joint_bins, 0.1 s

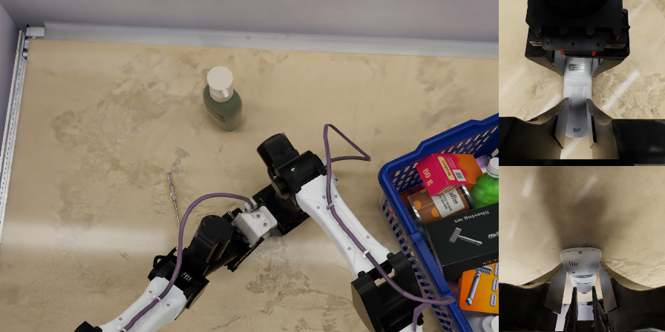R joints 34 145 127 -73 -8 85, 366 13 12, -10 10 -99, -78 -63 2, 47. L joints -33 98 45 12 12 10, 330 56 40, 50 -57 -65, -75 -66 1, 25. Camera 147 45 1287, 25 1 -97, 4 -100 0

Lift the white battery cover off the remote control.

128 128 128 128 128 128 10 123 120 120 126 116 118 44
